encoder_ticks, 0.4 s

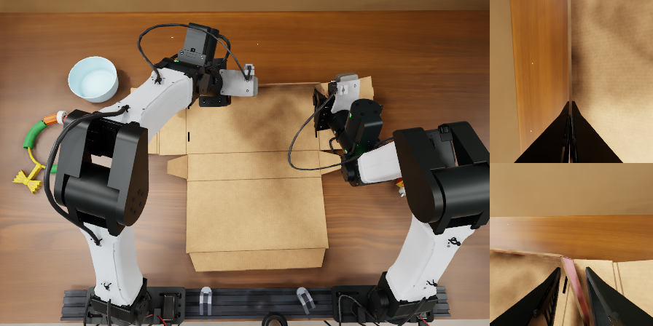R joints 7 121 40 60 -6 3, 474 -165 58, 90 24 -36, 21 -97 -11, 36. L joints -15 124 87 -23 11 75, 490 68 68, 42 -34 -84, -90 -1 -44, 3. Camera 65 30 788, 30 0 -95, -1 -100 0
2130,3424,2507,2731,1980,2080,36,1872,3455,3042,1788,2174,2899,3

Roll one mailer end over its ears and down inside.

2101,3226,2428,2612,1951,2047,36,1844,3316,2872,1952,2109,2930,0
